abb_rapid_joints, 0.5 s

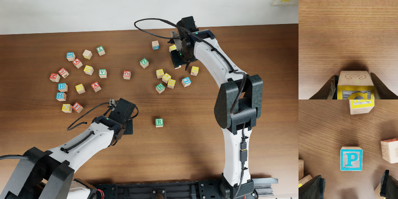R joints 13 135 117 -53 0 -3, 523 -126 72, 30 8 -95, 28 -96 0, 57. L joints -29 90 38 -22 -10 -28, 261 131 18, 30 1 -95, 1 -100 -1, 29. Camera 69 24 793, 36 -1 -93, -4 -100 -1
T_ROB_R: MoveAbsJ [13.0,135.4,116.6,-52.7,-0.2,-2.8], vmax, fine, tool0;
T_ROB_R: g_MoveTo 56.6;
T_ROB_L: MoveAbsJ [-29.4,90.4,38.1,-22.5,-9.7,-27.9], vmax, fine, tool0;
T_ROB_L: g_MoveTo 29.1;

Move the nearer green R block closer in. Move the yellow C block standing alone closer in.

T_ROB_R: MoveAbsJ [12.8,136.4,116.7,-51.3,-0.5,-3.0], vmax, fine, tool0;
T_ROB_R: g_MoveTo 57.3;
T_ROB_L: MoveAbsJ [-29.5,90.4,38.1,-22.7,-9.7,-27.9], vmax, fine, tool0;
T_ROB_L: g_MoveTo 43.8;
